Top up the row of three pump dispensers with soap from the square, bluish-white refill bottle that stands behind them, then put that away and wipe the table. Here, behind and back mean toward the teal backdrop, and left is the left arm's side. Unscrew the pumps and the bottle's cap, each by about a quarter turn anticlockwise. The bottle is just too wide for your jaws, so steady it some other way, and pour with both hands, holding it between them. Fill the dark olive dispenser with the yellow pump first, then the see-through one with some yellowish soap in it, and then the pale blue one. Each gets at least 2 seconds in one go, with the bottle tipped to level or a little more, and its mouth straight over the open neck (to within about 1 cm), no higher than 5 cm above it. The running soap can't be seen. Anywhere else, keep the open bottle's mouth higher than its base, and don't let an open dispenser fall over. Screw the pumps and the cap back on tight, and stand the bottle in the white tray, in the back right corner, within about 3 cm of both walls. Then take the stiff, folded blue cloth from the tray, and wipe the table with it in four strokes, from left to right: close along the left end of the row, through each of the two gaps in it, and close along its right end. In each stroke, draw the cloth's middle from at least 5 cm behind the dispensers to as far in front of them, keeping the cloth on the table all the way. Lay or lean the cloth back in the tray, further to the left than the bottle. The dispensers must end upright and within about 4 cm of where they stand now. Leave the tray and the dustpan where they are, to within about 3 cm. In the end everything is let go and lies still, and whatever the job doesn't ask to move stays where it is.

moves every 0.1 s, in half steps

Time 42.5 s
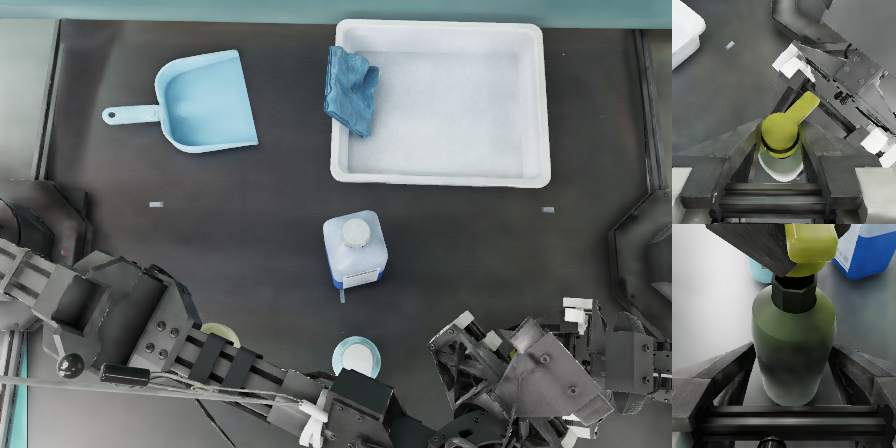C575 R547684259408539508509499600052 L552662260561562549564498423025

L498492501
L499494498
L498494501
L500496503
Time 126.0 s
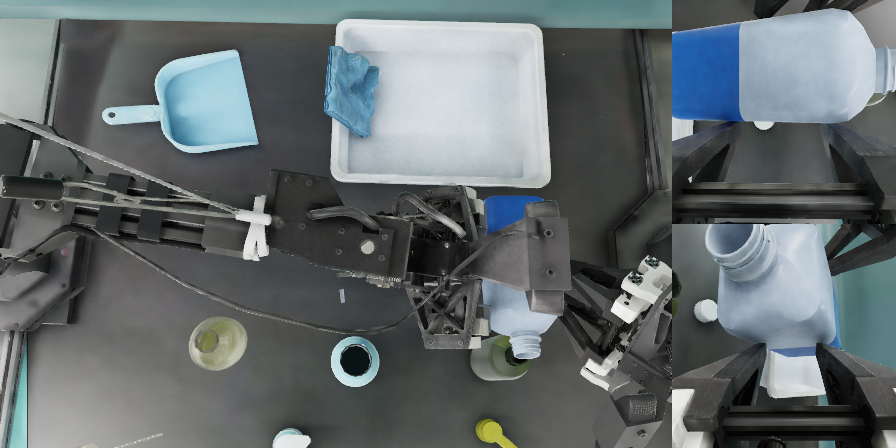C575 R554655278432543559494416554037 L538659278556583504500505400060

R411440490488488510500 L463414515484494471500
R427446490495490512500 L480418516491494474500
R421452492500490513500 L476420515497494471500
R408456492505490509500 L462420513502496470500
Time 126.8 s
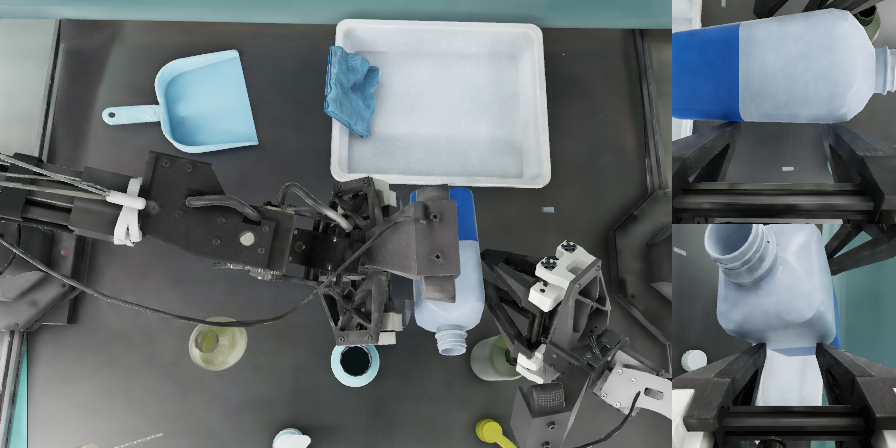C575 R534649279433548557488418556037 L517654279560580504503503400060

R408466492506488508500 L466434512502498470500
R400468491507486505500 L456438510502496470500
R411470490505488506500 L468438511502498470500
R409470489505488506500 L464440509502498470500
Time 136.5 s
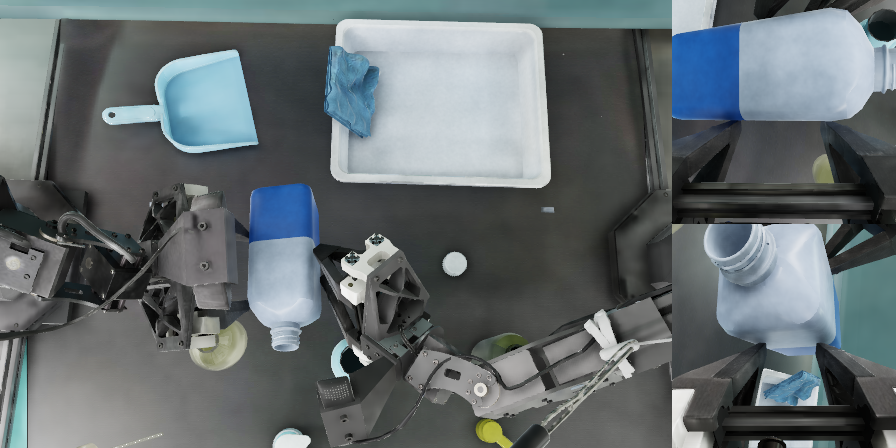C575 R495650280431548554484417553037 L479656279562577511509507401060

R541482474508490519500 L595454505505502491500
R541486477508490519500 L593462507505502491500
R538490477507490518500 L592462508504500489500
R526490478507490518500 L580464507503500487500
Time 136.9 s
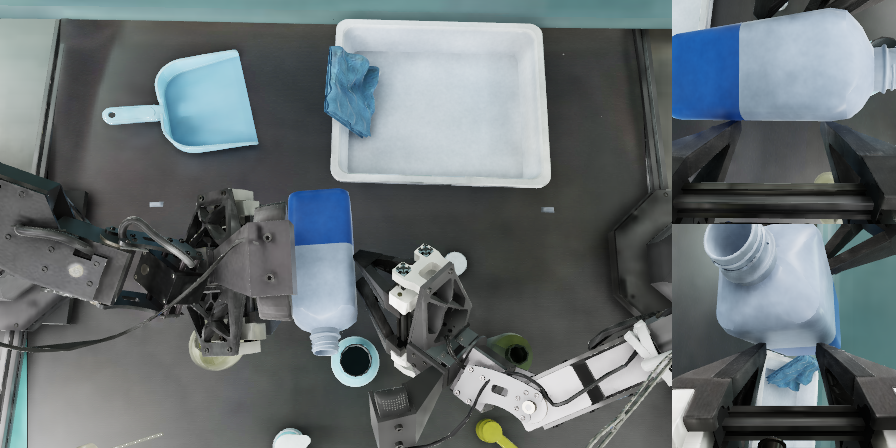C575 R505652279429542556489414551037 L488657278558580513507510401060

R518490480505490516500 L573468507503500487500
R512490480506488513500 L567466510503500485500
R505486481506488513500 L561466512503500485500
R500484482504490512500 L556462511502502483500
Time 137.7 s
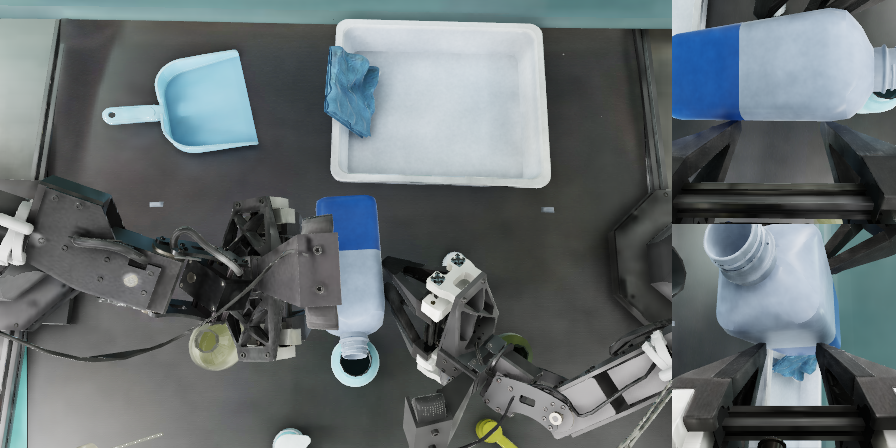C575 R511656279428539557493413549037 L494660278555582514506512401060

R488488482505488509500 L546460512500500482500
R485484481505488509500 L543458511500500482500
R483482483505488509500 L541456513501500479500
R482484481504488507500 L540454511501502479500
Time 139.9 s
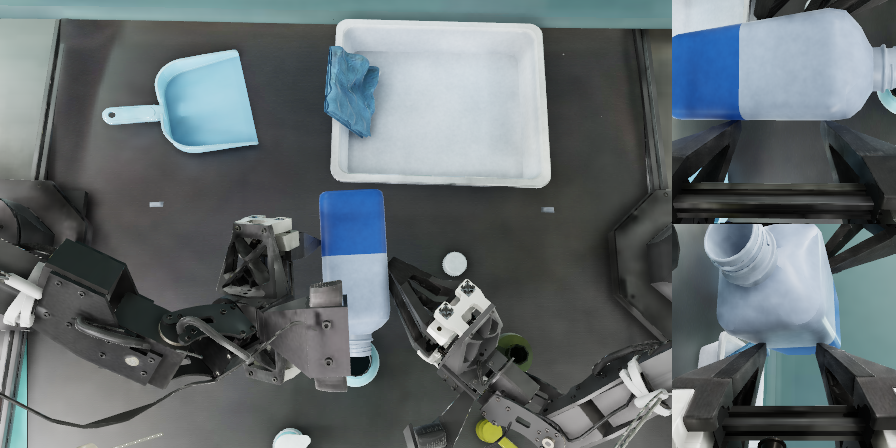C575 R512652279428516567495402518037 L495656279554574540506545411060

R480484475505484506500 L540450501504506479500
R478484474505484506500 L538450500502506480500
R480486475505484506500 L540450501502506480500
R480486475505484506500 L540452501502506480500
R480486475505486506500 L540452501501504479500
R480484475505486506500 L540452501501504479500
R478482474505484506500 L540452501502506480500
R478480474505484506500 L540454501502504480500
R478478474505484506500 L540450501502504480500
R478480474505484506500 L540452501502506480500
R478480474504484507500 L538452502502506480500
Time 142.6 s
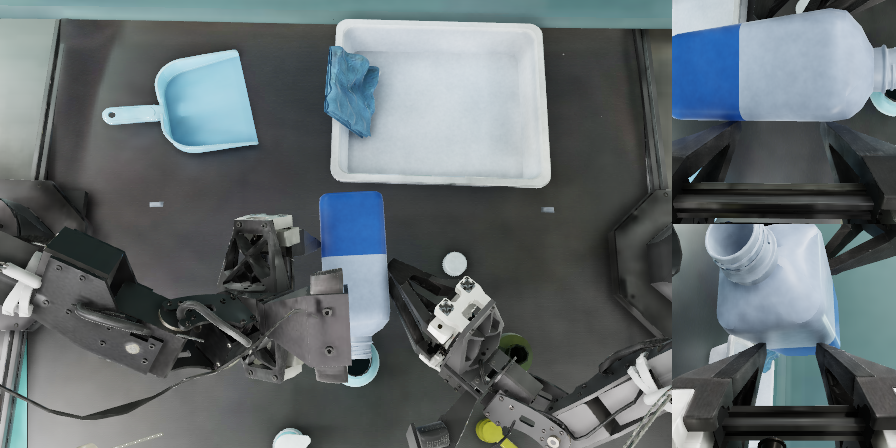C575 R512653278427522565494404526037 L495657278553578534506536407060

R470470483468490511500 L530460512468504477500
R470472483465490511500 L530464512465502477500
R472472482465490511500 L530466512465502477500
R473474486465488511500 L531464513464500475500
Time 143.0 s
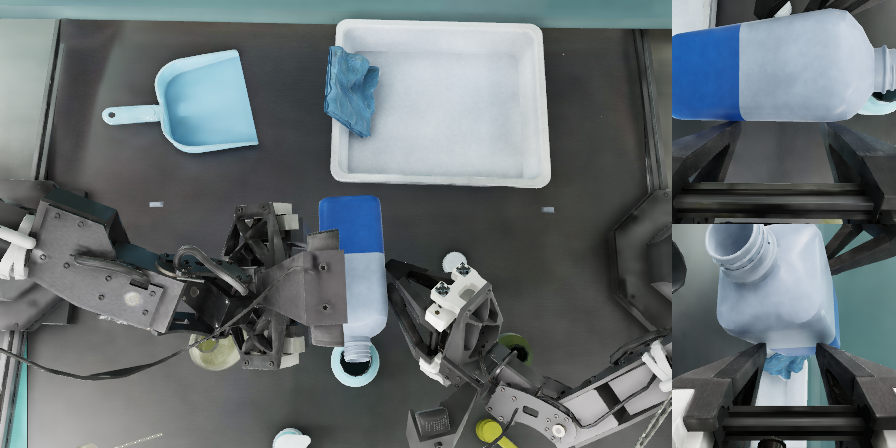C575 R512655278428536559493411545037 L495659277554582517506517402060

R474478487465488511500 L531466516464498475500
R477482493466488509500 L532466523464496475500
R479488496465488508500 L534468526464496475500
R480490501465488508500 L535470533464492475500
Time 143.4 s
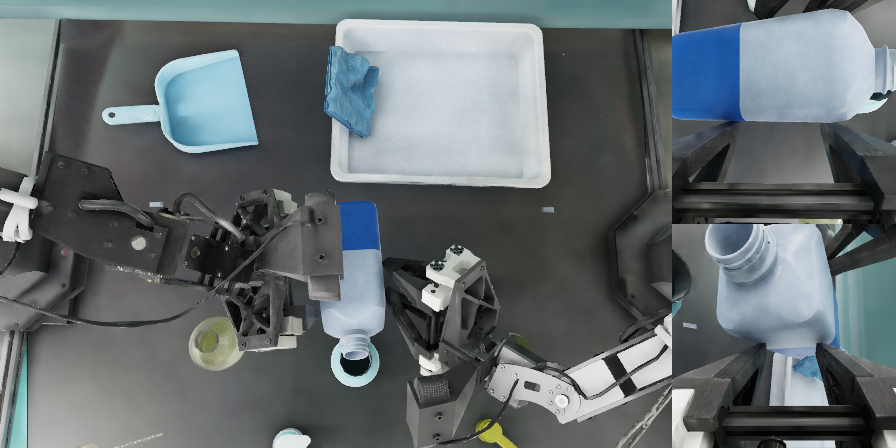C575 R511658279428549549491423563037 L494662277555584499507495400060

R480490501465488508500 L535470536464490472500
R480490501465486508500 L534472539466488474500
R481490502467486507500 L535476543466486474500
R480490501467486507500 L535482546465484477500
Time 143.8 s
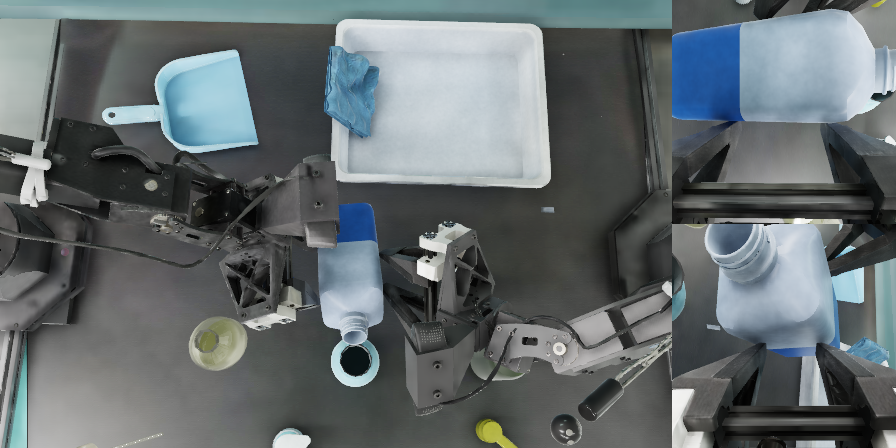C575 R511662282428559536488438578037 L494665279556581482507474404060

R482490500467486507500 L536484548467482478500
R480490498464486506500 L535488549466480481500
R482490497464486506500 L535492549465478482500
R482488494462486508500 L535488549465476482500
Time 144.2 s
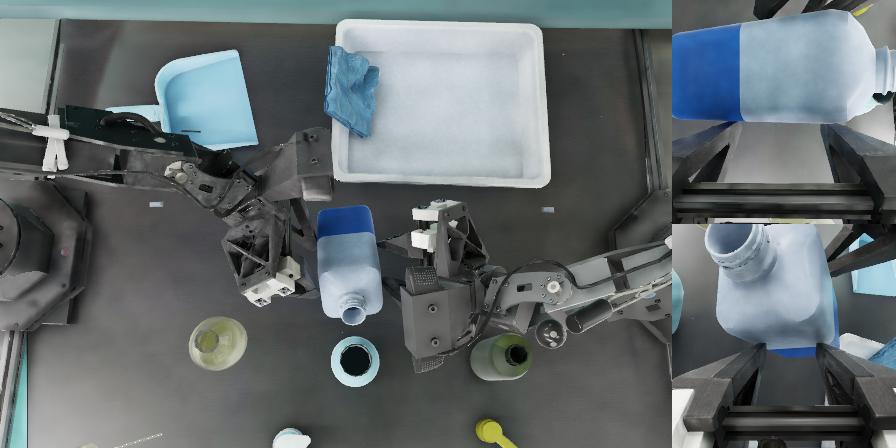C575 R510666284429567522485456588037 L494669281559574467508454411060

R481484492464486509500 L532488549463476484500
R478478492462486510500 L531486547463476484500
R475476492462488513500 L531488547463476486500
R476478496462494513500 L532484546461476488500
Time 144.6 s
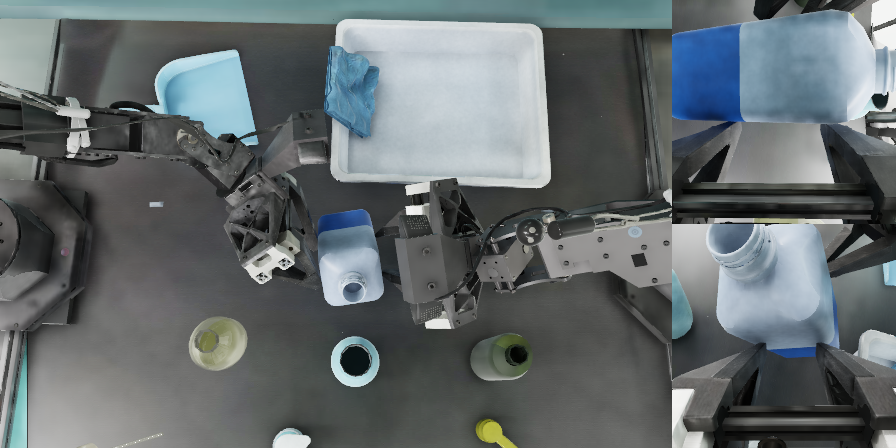C575 R511669287431572505480474595037 L494671282562564455509437423060

R475478495469496513500 L531486544461478488500
R473474496472500513500 L530480543474478487500
R472476497469502513500 L530478543474478487500
R470478498465502511500 L528480544470478488500
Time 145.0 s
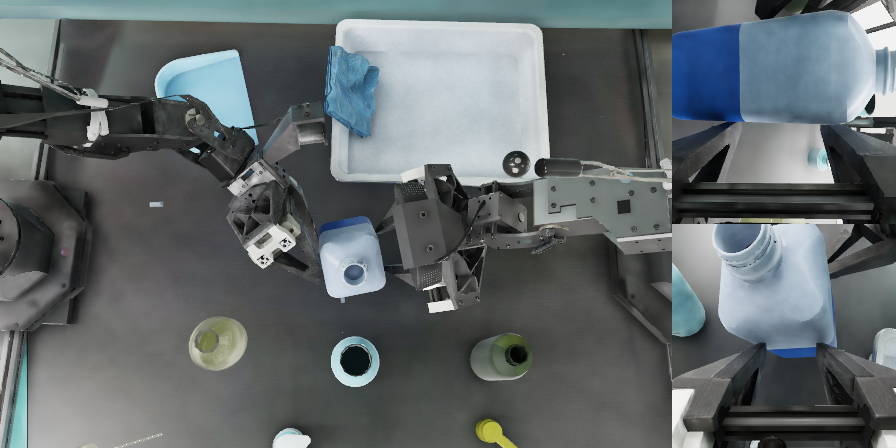C575 R511670288432573493477488596037 L495672283564554446509424435060

R473480502461504506500 L532482549464478488500
R474482503458504503500 L532482552461476488500
R474480500457504501500 L531480550462476485500
R475480497458502503500 L531480550462476485500
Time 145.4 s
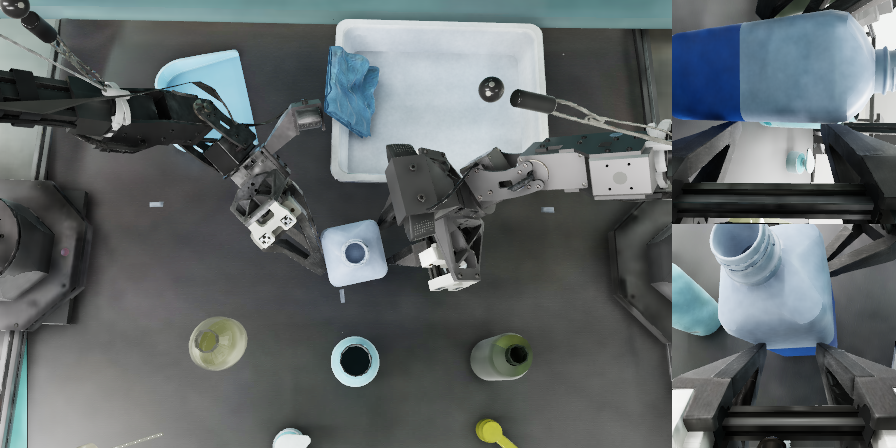C575 R511673290436573476476510596037 L496674284567540438509412453060

R475484497461502503500 L531486550466476487500
R476490496466500502500 L532490552469478487500
R477494493474502503500 L529496551476478489500
R478498492481502505500 L528496550484478490500
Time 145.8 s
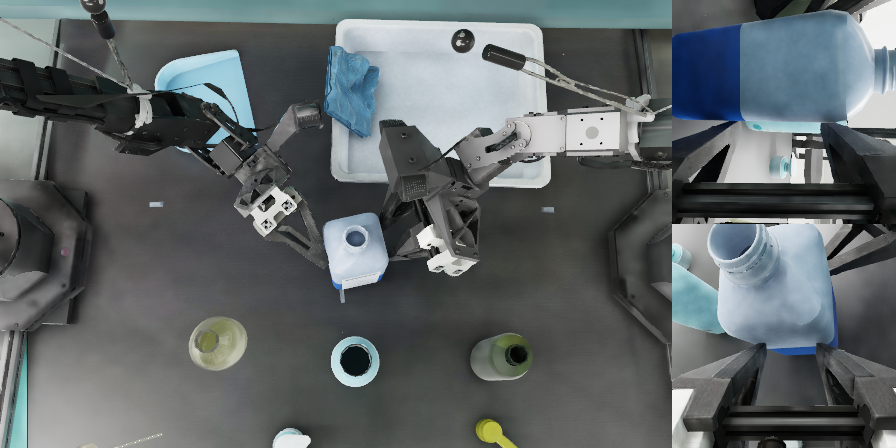C575 R512676291439570463475527593037 L496676284569528433507406468060

R478498489487502506500 L528494547488480492500
R479492486489502506500 L529490548491480492500
R481492487494504505500 L529486548494480492500
R481494487495504507500 L529486548496478493500
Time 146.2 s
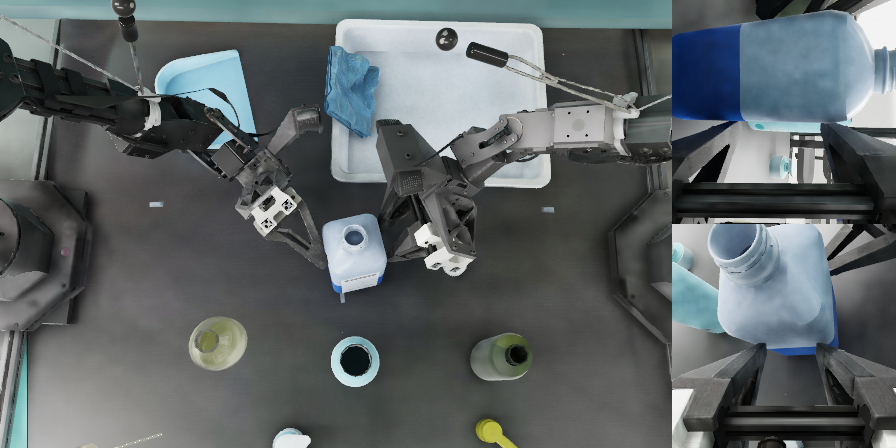C575 R512678291439569461475531592037 L496678284569525432506405471060

R484496487497504505500 L529490548496478493500
R486496486497504505500 L529488548496478493500
R484494487497504505500 L528486547496480493500
R483494485497502505500 L528484547496480493500
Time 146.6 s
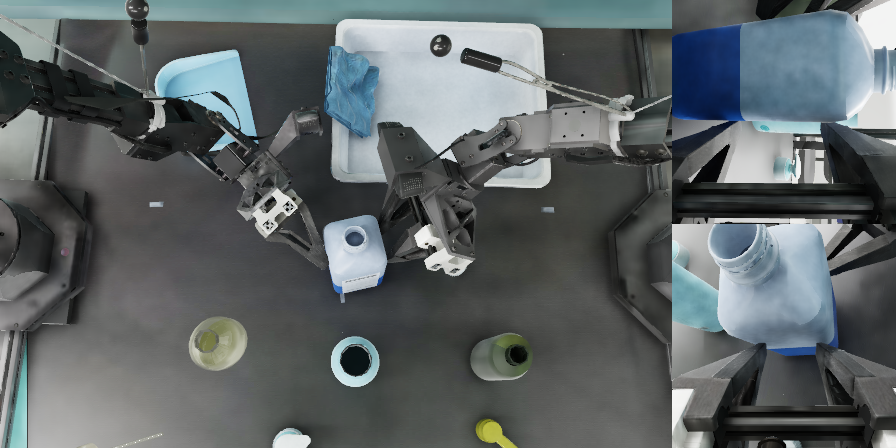C575 R512680291439568461476531592037 L497680285570525433506404471060

R483490485495502504500 L528480547496480493500
R484488487497502505500 L528480547498480494500
R483488485 L528480547498480494500
R483488485 L529478548498478494500
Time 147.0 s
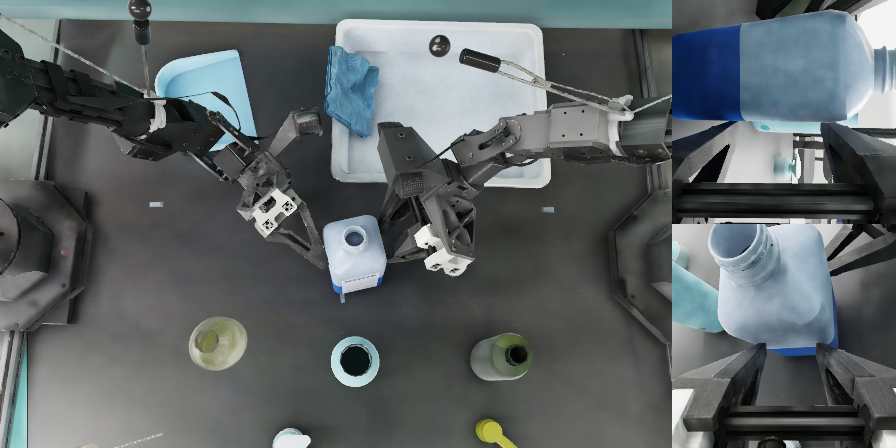C575 R512680291438568461476531592037 L496680285570524433506404471060

R484488487 L528478547498480494500
R484488487 L529480548498480494500
R484488487 L528480547498480494500
R484488487 L529478548498480494500
R491498489497502500500 L521488535497484497500
R499508493497502497500 L513496525499488498500
R506512495499502496500 L504502515498492501500
R513520500498502494500 L497506503498496504500
R537520504502500493500 L476504502507496505500
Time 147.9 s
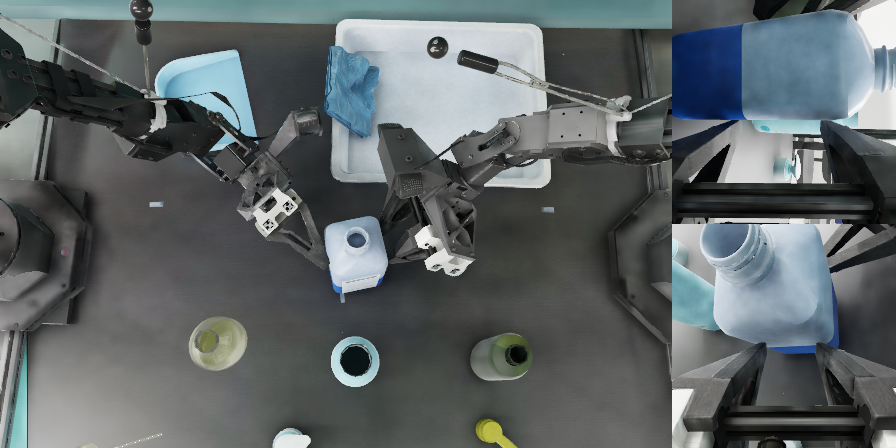C575 R513682291439569460476532592037 L496681285570525433507404472060

R559516506505496493500 L454496501512496505500
R571514504514484491500 L453482502526498507500
R569510503521476491500 L464470503538500508500
R563510498524470488500 L473468504543496509500
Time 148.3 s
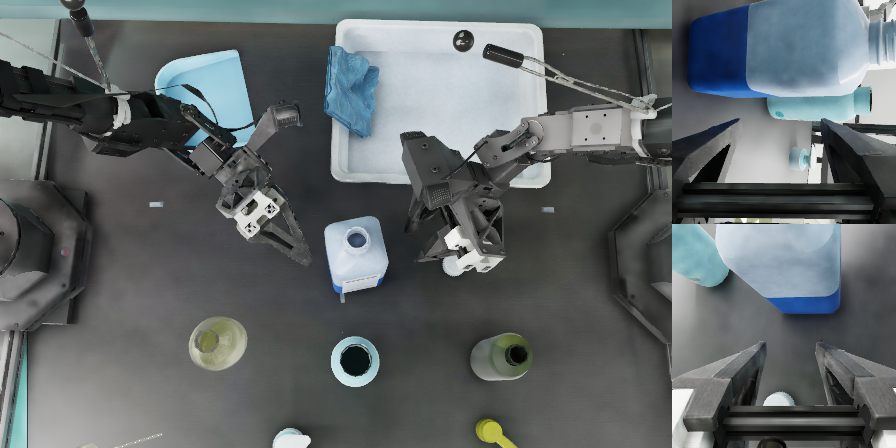C575 R523684292447575461468525591037 L490679287570539440513411457060

R556510493523468487500 L477468503545496507500
R551512492523468484505 L479468496545496505500
R544512487523468481505 L482466497545494502500
R535508487524468483505 L484466493544492500500
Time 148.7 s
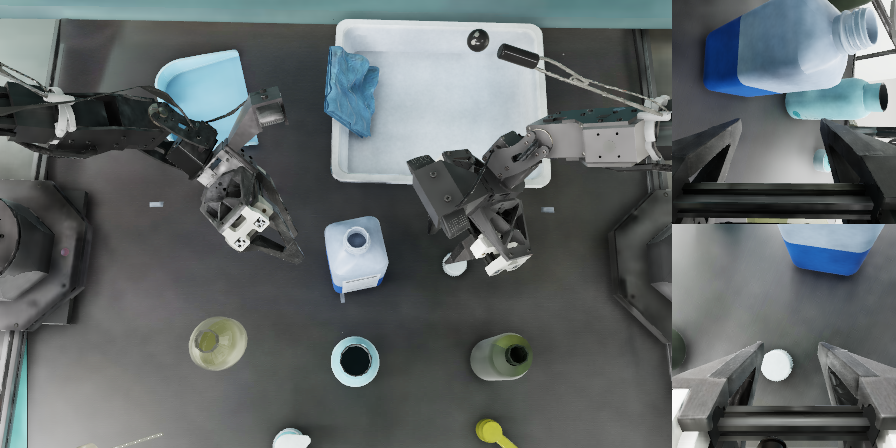C575 R531687292462585463454517587041 L488674288571555456518425436060

R527502486526468484500 L486464493544490497500
R520500489524468485500 L489466486543488493500
R517498489524468485500 L491466486544488490500
R512498490527466486500 L495472484541486487500
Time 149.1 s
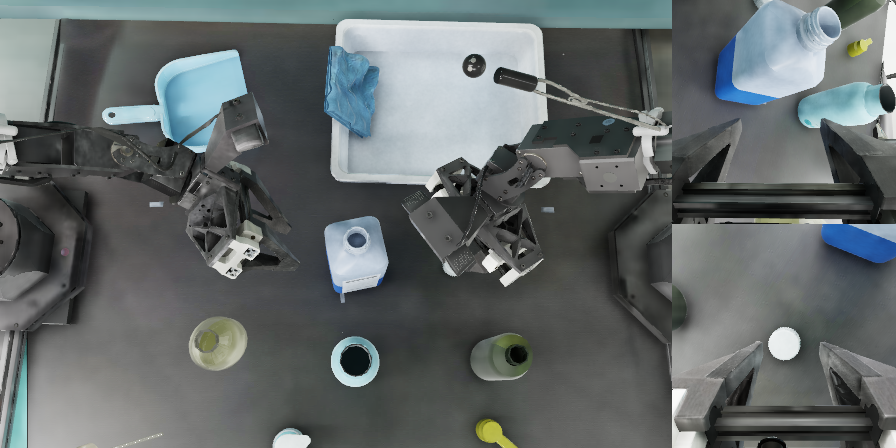C575 R535688290478593470440511579042 L487668287576561477522443421060

R511500491527466486500 L497472484542486481500
R506500492524466485505 L500480487540486480500
R506502495524468485505 L502484490539488478500
R505502496524468485500 L507490496537488475500
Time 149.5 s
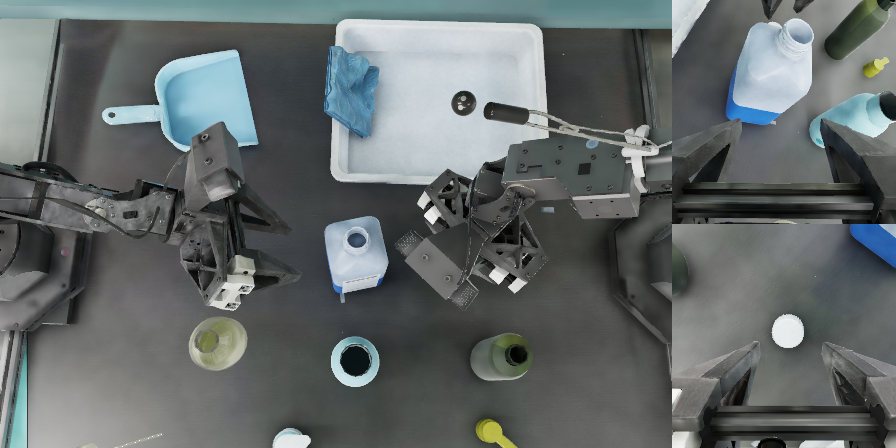C575 R536687289491598481426506567047 L488665285583555497524459412060

R505502496525466487500 L510492500537490472500
R505502496525466487500 L514494501540496470500
R502502496523466487500 L514500501540498470500
R500502497515478490500 L511504504537500470500
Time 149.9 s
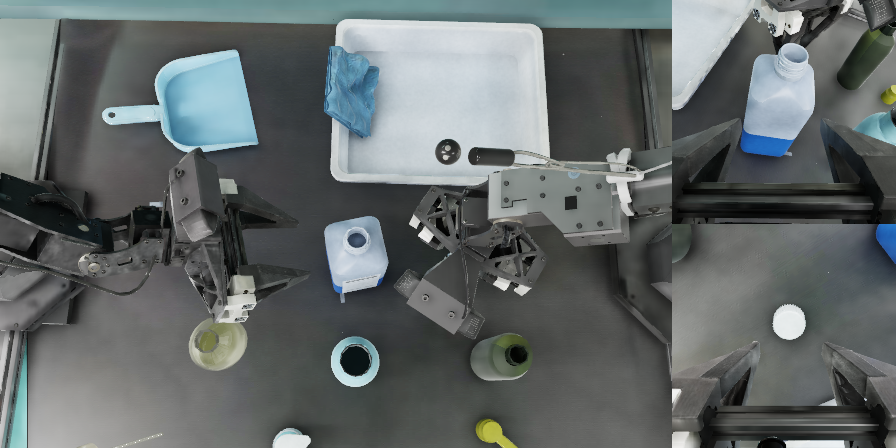C575 R537687289501600494415504552047 L491664287591539512523475406060

R500502497507490496500 L510502502536502468500
L508502501535504467504
L507500496533508465500
L501504494531512465500
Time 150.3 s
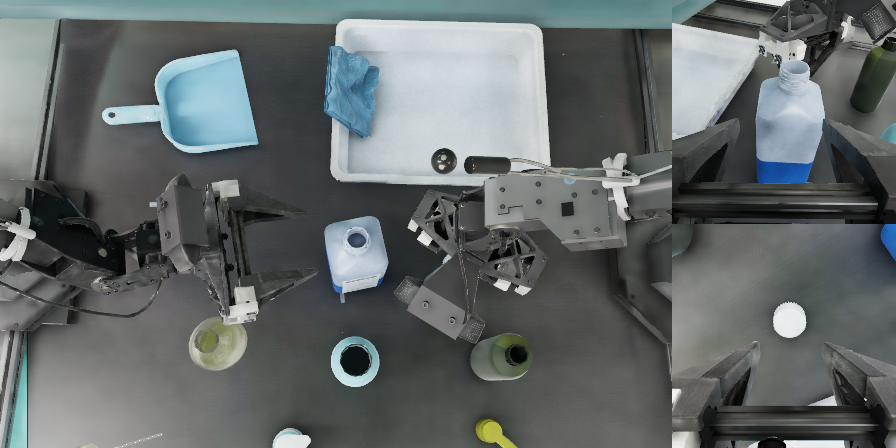C575 R537687289503600496414504550047 L494664289597518517519491402063

L495506491529516466500
L494504492518512478500
L493502498507506489500
L492502496
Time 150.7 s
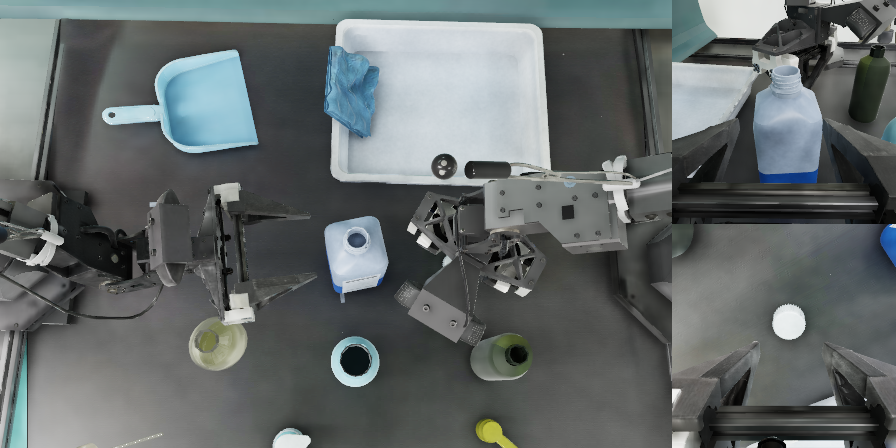C575 R537687289502600496413504549047 L494664288599505513513499401063

L493504498
L493504498
L493504498
L496502498
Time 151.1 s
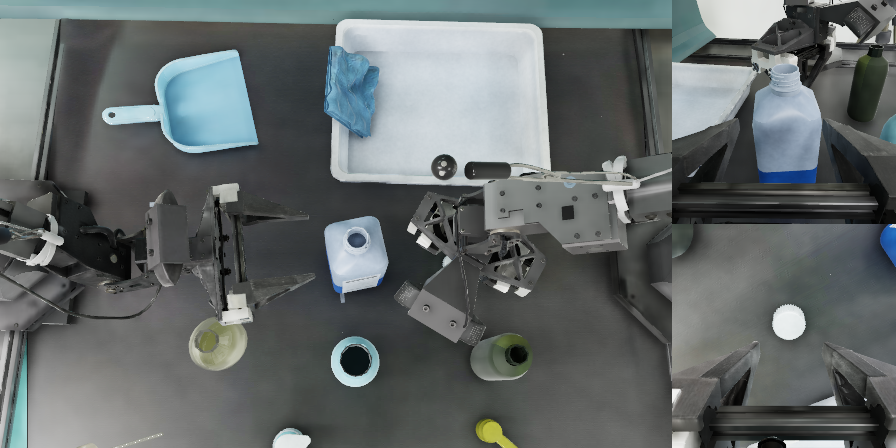C575 R537687289502600496413504550047 L493664288599505512512499401063

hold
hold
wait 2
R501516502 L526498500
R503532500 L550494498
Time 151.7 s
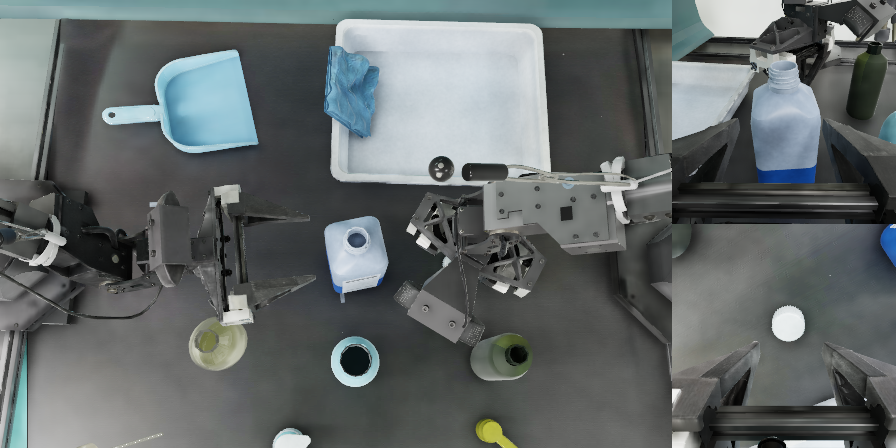C575 R537689289502600496413504550047 L495665288599505512512499401063

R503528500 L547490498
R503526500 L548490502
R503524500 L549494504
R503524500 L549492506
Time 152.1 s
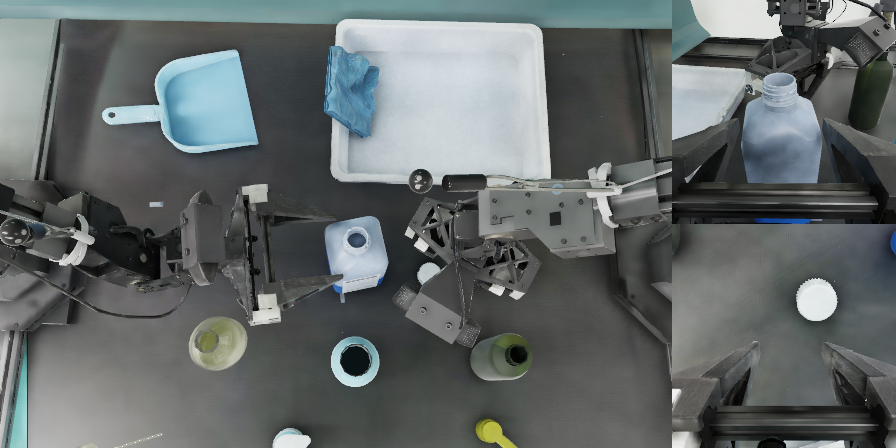C575 R537693289502600496413503550047 L502666288599506512512498401063

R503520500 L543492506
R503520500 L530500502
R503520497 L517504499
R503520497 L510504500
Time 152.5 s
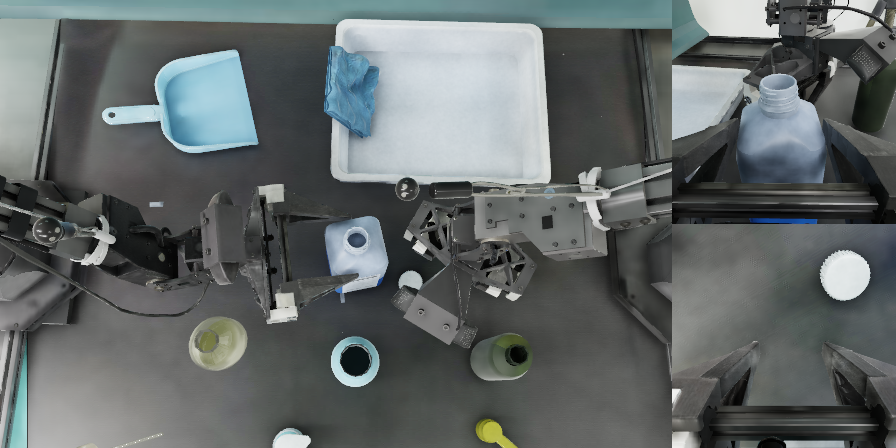C575 R537697289502600496413503550047 L506667288599506512512499401063

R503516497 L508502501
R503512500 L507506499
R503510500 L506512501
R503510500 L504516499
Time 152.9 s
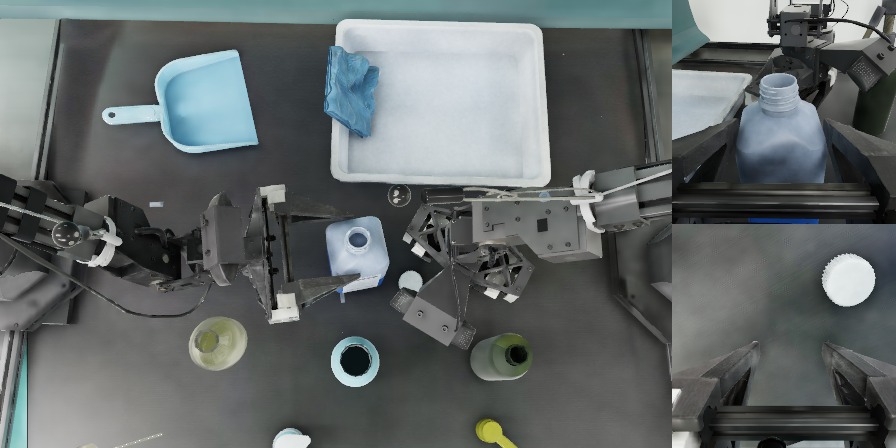C575 R537699289502600496413503550047 L506667289599503512512499401064

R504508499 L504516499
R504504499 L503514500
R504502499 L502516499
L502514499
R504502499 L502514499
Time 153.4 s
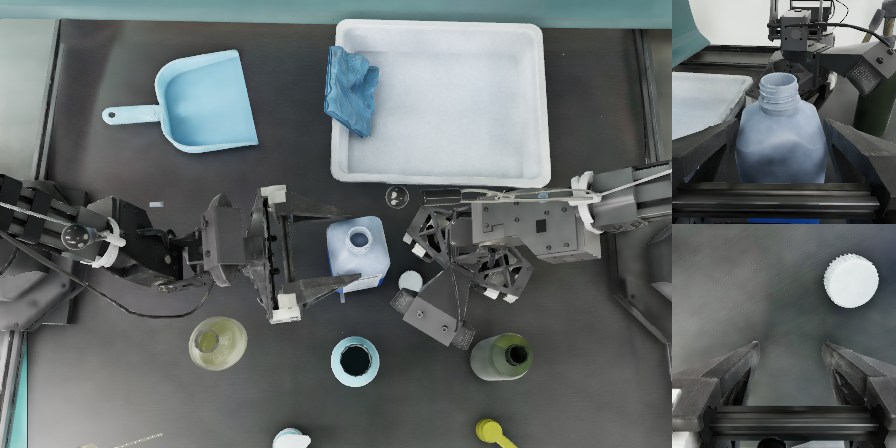C575 R537699289502600496413504550047 L507668289599502512512499401064

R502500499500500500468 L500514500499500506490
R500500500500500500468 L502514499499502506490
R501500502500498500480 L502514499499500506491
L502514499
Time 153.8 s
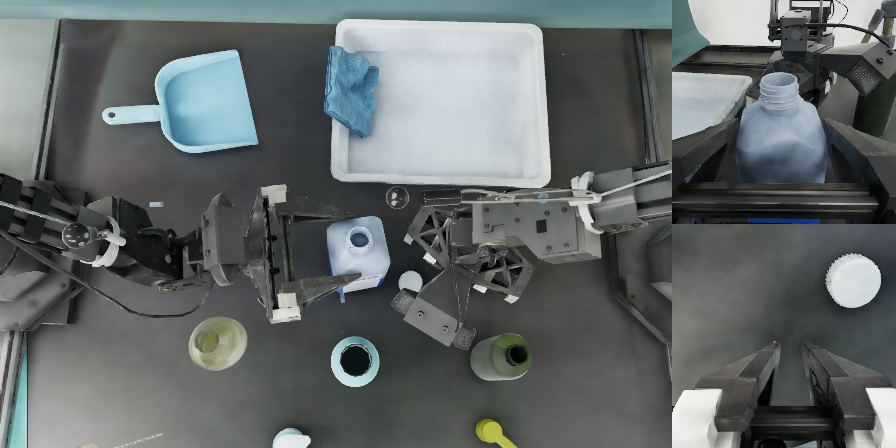C575 R537699288502600496413504550016 L507668289599502512512499401063

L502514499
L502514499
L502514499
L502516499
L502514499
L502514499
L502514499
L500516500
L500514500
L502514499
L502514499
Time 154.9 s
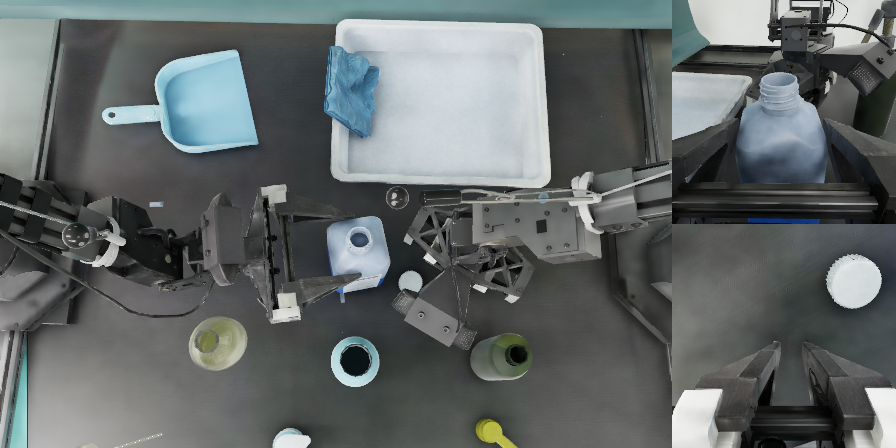C575 R537699288502600496413504549015 L507668289599502512512499401063

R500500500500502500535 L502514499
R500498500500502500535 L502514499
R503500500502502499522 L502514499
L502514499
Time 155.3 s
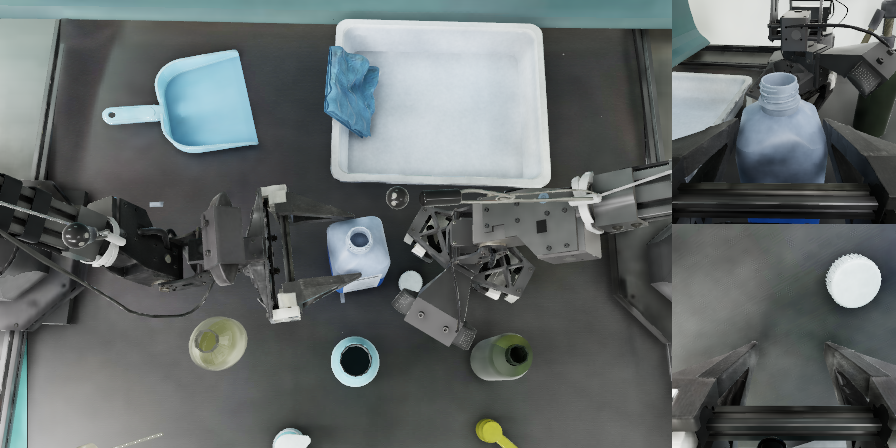C575 R537699289502600496413504549049 L507668289599502512512499401063

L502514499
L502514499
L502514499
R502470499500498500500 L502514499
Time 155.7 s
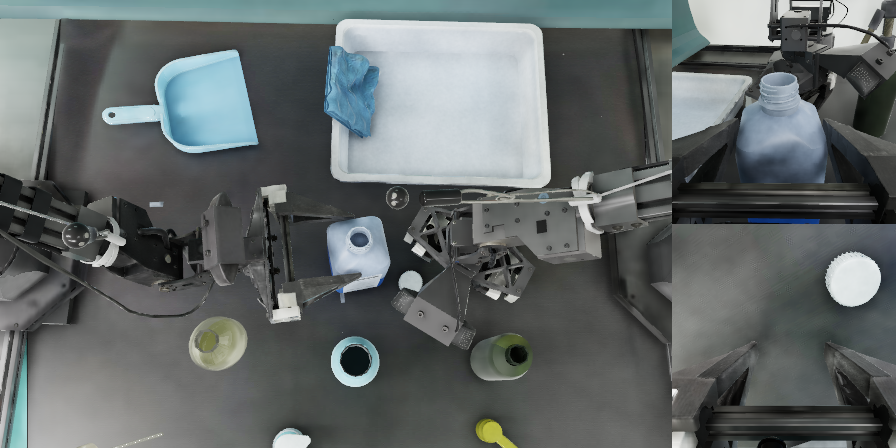C575 R537699289503600497413504550049 L507668289599502512512499401063

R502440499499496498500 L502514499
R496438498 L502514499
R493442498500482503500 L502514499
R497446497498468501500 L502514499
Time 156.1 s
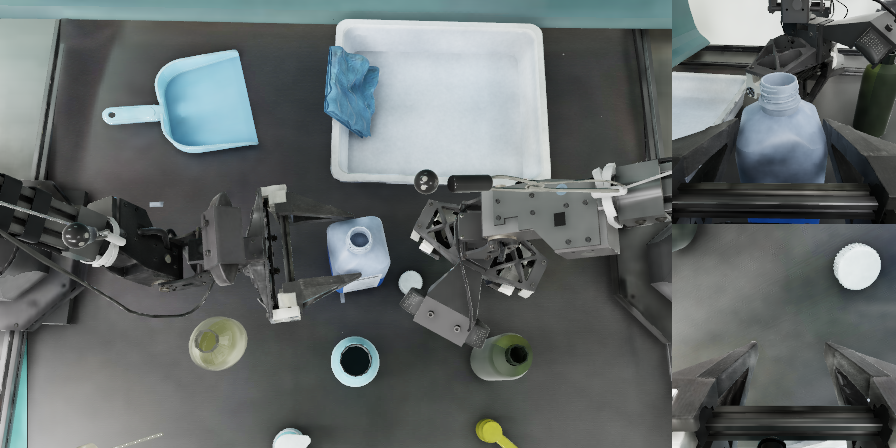C575 R539691288506600496410507544049 L507668289599502512512499401063

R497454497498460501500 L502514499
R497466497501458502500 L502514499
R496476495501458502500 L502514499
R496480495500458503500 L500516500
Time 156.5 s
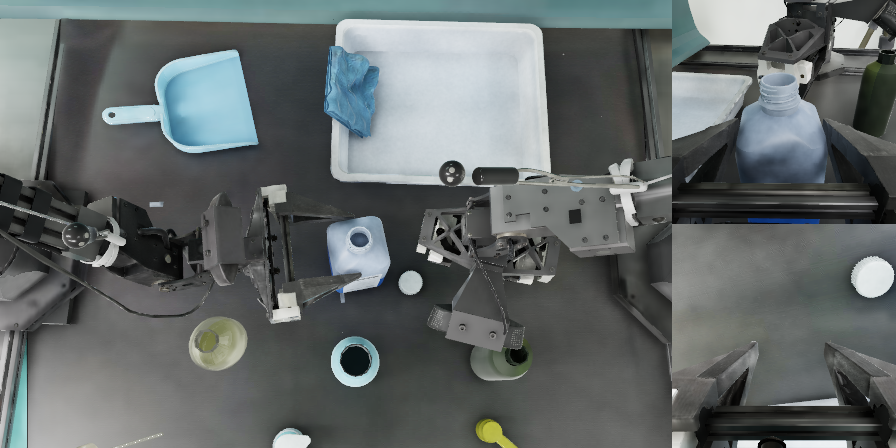C575 R541687288508600498402508519049 L507668289599502512512499401063

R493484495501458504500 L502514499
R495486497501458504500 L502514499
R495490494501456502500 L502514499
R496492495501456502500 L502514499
